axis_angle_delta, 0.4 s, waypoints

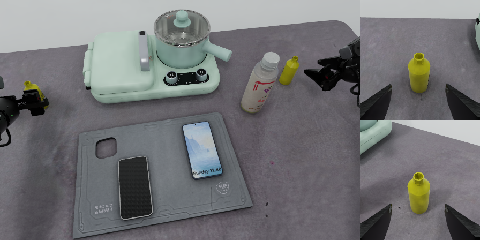R 542 -437 105, 74 44 -51, 50 -86 -2, 61. L 539 328 109, 86 4 -51, 5 -100 0, 61. Camera 74 0 607, 57 -8 -82, -14 -99 0

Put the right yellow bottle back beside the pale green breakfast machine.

right position: -0.1 -0.1 0.4; rotation: -0.66 -0.65 0.38 0.7; gripper: 6.2
left position: 0.0 0.0 0.0; rotation: 0.43 -0.43 0.79 0.1; gripper: 6.2
